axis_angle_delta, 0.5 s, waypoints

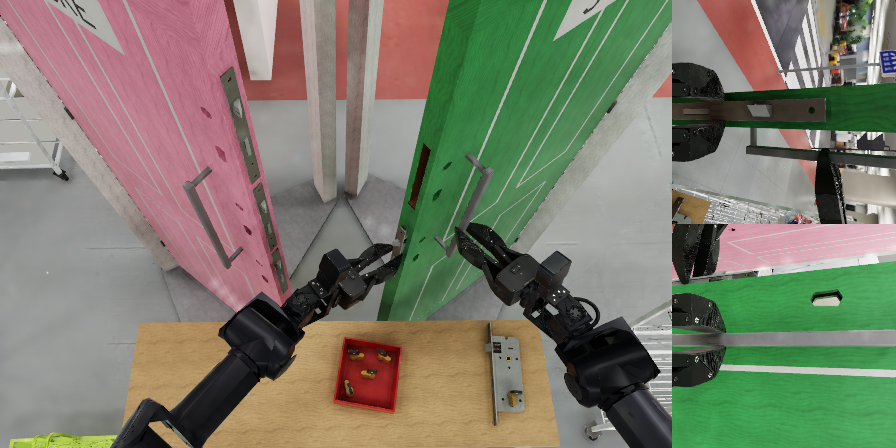R 587 -258 218, 81 56 -17, 57 -82 0, 14. L 584 -137 119, 55 -78 -29, -82 -57 0, 20. Camera 149 -3 1148, 44 -1 -90, -4 -100 0

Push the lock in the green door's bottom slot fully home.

right position: 0.0 0.0 0.0; gripper: 0.0
left position: -0.1 0.0 -0.2; rotation: 0.55 0.36 -0.75 0.5; gripper: 3.5
